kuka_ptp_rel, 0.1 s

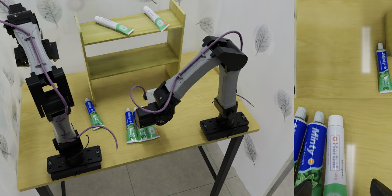R joints 94 99 56 -47 41 89, 93 -22 90, 66 4 -75, 7 -100 1, 51. L joints 13 75 90 -80 6 10, 273 354 312, 43 -1 -90, 1 -100 2, 90. Camera -598 202 939, 67 -19 -72, -28 -96 0

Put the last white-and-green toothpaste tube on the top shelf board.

R: PTP_REL {A1 -0.54, A2 0.77, A3 -1.21, A4 2.48, A5 0.87, A6 -0.66}
R: GRIP(50.2)
